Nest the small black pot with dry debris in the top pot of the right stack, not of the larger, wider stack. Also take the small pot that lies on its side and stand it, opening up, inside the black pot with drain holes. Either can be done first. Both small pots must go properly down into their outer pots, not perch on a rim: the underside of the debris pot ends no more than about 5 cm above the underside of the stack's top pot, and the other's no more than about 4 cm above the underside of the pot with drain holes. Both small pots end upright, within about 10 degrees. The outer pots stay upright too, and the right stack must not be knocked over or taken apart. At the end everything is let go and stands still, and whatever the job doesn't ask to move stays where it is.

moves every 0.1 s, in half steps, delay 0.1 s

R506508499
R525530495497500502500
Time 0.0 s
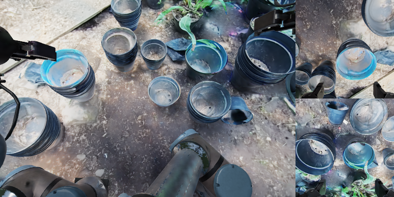C567 R579587331505587549400504504088 L426591318501590544400499505087

R552564490491500505500
R583606479488500507500
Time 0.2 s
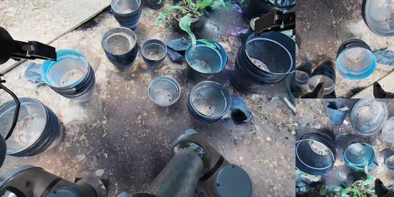C567 R580588330505587549400503504088 L426591318501590544400499505087

R611648465484500512500
R632686444482498517500
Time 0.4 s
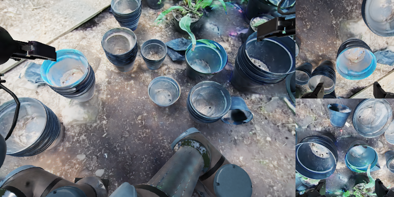C567 R584593329504588547400502504088 L426591318501590544400499505087

R643716420485498522500
R611674432491498519500
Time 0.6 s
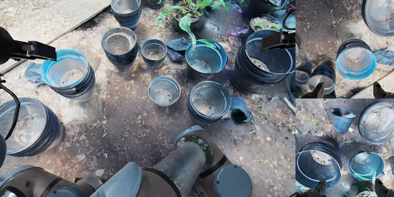C567 R592604327501590543400499504088 L426591318501590544400499505087

R605688415494500522500
R594700399499500526500
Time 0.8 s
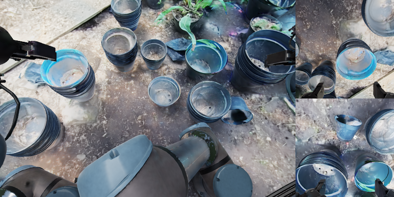C567 R600616322497591541400495504088 L426591318501590544400499505087

R587722379506502529500
R563678403507502524500
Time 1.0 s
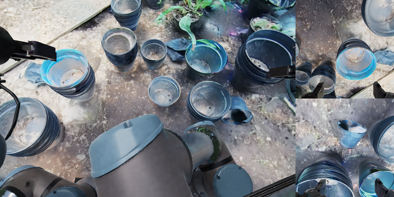C567 R606627316492591540401490504088 L426591318501590544400499505087

R548680395514504524500
R530678397521506525500
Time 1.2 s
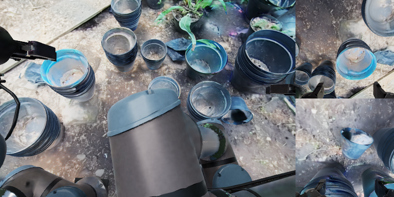C567 R611640309487590541401484504088 L426591318501590544400499505087

R515682396529508522500
R501680402535510521500
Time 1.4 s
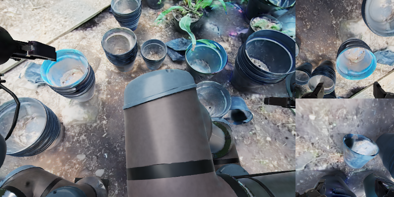C567 R613647305484589543402481504088 L426591318501590544400499505087

R487664419540512516500
R480640438539514512500
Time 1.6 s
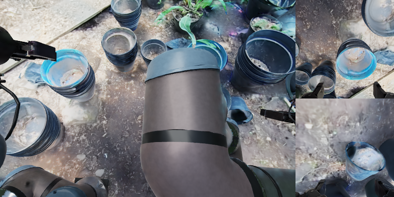C567 R614661297480584550403474504088 L426591318501590544400499505087

R476614456536514507500
R478588471532512502500
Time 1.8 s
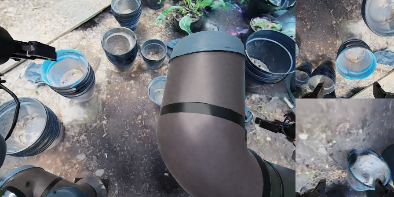C567 R613669293479580556404472505088 L426591318501590544400499505087

R484560484523510500500
R489538493516506500500
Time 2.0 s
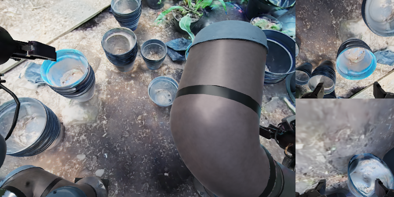C567 R611676290480575563405470505088 L426591318501590544400499505087

R494520497509504499500
R497510499
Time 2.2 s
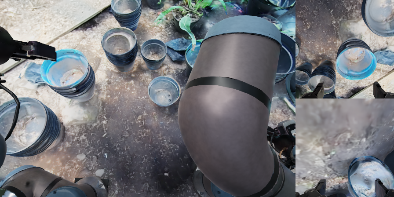C567 R610679290481572566405470506088 L426591318501590544400499505087

R498506501
hold
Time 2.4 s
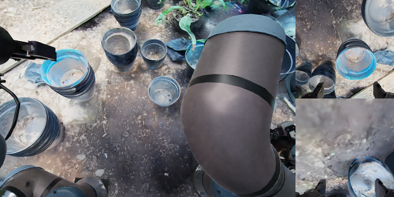C567 R610680290481571567405470506088 L426591318501590544400499505087

hold
hold
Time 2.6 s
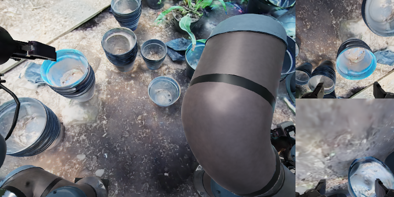C567 R610680290482571568405470506088 L426591318501590544400499505087

hold
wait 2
R498506508500498500460
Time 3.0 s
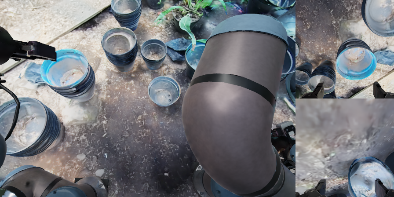C567 R610680290482571568405470506088 L426591318501590544400499505087

R493514516500496500460
R491522524500494500460
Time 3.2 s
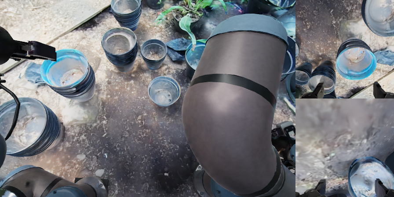C567 R610680290482571568405470506088 L426591318501590544400499505087

R488526530500494500490
R487530533502494499460
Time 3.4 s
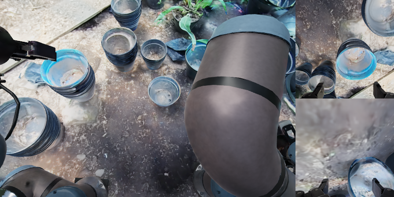C567 R610682291481571568405470505071 L426591318501590544400499505087

R487530533502494499473
R488526530502496499488
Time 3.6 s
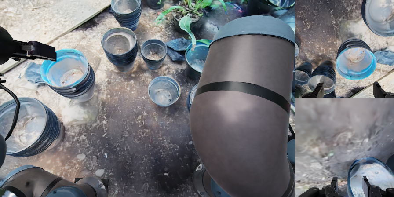C567 R609683293480571567405470503048 L426591318501590544400499505087

R490524527500496500489
R490522527500498500493
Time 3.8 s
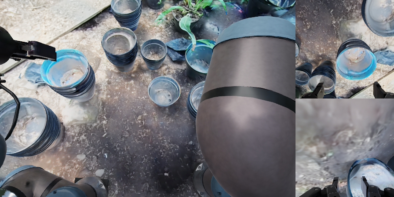C567 R608685295480571568405470502041 L426591318501590544400499505087

R490524527
R491522524
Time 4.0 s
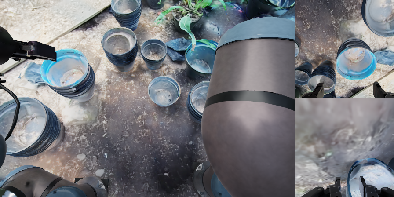C567 R608686297479571567405470502036 L426591318501590544400499505087

R492520521
R494514517
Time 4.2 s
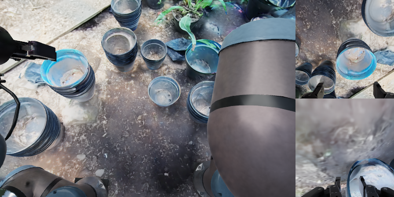C567 R607687298479571567405470502036 L426591318501590544400499505087

R495510512
R498506508500500500464
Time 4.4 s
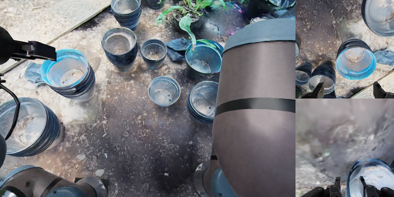C567 R607689299479571567405470502036 L426591318501590544400499505087

R499504505500500500464
R499502503500500500464
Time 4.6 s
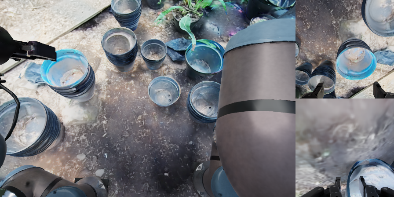C567 R606689300479571567404470502036 L426591318501590544400499505087

hold
R498502501500500500473
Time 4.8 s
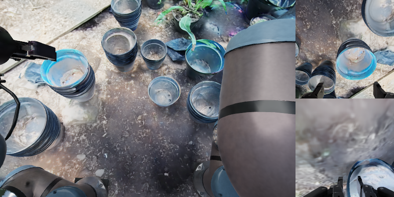C567 R606689300479571567404470502020 L426591318501590544400499505087

R498500501500500500488
R500500500500500500494
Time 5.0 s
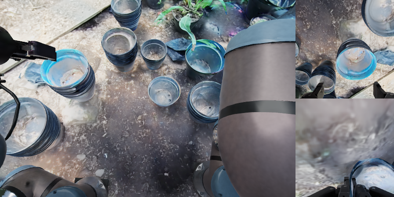C567 R606689300479571567404470502006 L426591318501590544400499505087

R500500500500500500494
R500500500500500500494
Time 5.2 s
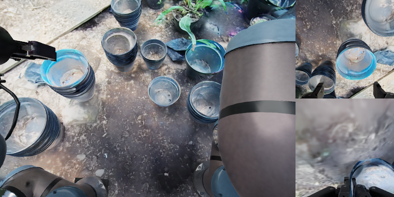C567 R606689300479571567405470501006 L426591318501590544400499505087

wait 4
R500492500
R500486500
R509478499
R520472498
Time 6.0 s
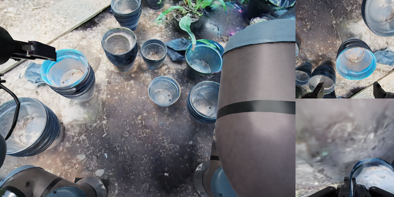C567 R606689300479571567405470501006 L426591318501590544400499505087

R528468497
R533466497
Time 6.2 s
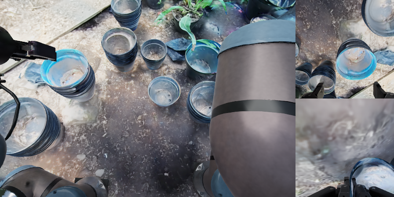C567 R607688300479571567405470501006 L426591318501590544400499505087

R536464498
R533468497
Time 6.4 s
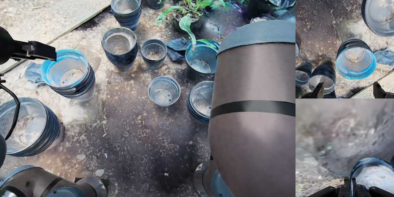C567 R609685300479571567405470501006 L426591318501590544400499505087

R524476497
R515484498
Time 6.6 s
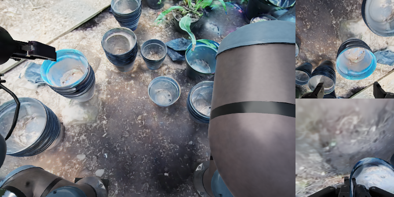C567 R610684300479571567405470501006 L426591318501590544400499505087

R509492499
R504496500
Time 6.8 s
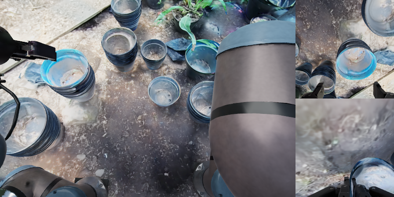C567 R612682300479571567405470501006 L426591318501590544400499505087

R504498500
hold
